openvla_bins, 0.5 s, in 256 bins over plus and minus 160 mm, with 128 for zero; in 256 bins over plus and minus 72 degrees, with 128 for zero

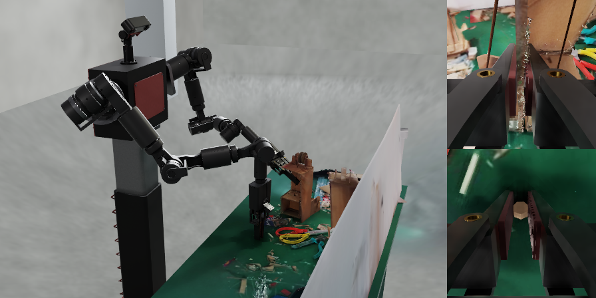R 134 322 1831, 0 94 35, -60 28 -75, 13. L 302 129 2000, 65 66 -38, -66 25 -71, 4. Camera 948, 0 -94 -34

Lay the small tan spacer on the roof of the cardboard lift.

126 112 122 128 128 128 23 128 128 128 128 128 128 4
